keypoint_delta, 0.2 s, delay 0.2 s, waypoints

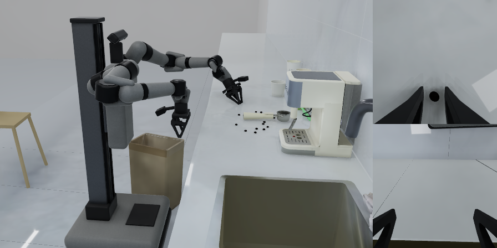R -23 588 1511, 0 100 -1, 13 1 99, 89. L 279 560 1875, 49 79 -36, -60 0 -80, 24. Camera 573, 0 34 94, 100 0 0

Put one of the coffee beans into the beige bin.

L500510498497501498503501505
